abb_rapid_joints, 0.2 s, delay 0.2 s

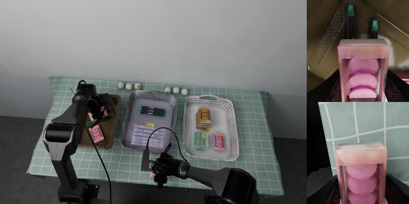R joints 65 96 -52 -2 47 -19, 122 -36 49, 0 1 -100, 100 -5 0, 50. L joints 4 117 -83 -2 63 58, 386 308 63, 2 1 -100, -84 -55 -2, 50. Camera -30 0 980, 49 2 -87, 8 -100 2
T_ROB_R: MoveAbsJ [65.3,96.5,-51.7,-1.7,47.2,-18.7], vmax, fine, tool0;
T_ROB_R: g_MoveTo 49.9;
T_ROB_L: MoveAbsJ [3.6,117.1,-83.1,-1.6,62.6,58.2], vmax, fine, tool0;
T_ROB_L: g_MoveTo 50.0;

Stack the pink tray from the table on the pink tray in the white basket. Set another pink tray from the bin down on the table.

T_ROB_R: MoveAbsJ [47.4,80.4,-53.4,-0.8,64.0,-13.8], vmax, fine, tool0;
T_ROB_R: g_MoveTo 37.6;
T_ROB_L: MoveAbsJ [-7.5,98.0,-74.8,-3.3,69.0,31.0], vmax, fine, tool0;
T_ROB_L: g_MoveTo 38.0;
